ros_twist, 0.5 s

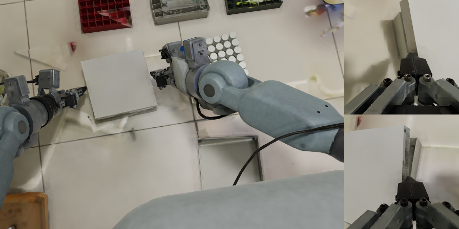R 451 38 65, 38 46 -80, 26 -88 -39, 0. L 436 212 64, 43 -46 -78, -15 -88 44, 0. Camera 103 37 1208, 20 -3 -98, -14 -99 0

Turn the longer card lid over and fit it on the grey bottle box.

right_twist: {linear: {x: -0.006, y: -0.001, z: 0.000}, angular: {x: -0.01, y: 0.03, z: -0.04}}
right_gripper: {position: 0.000}
left_twist: {linear: {x: 0.000, y: 0.001, z: -0.002}, angular: {x: -0.01, y: 0.02, z: -0.04}}
left_gripper: {position: 0.000}
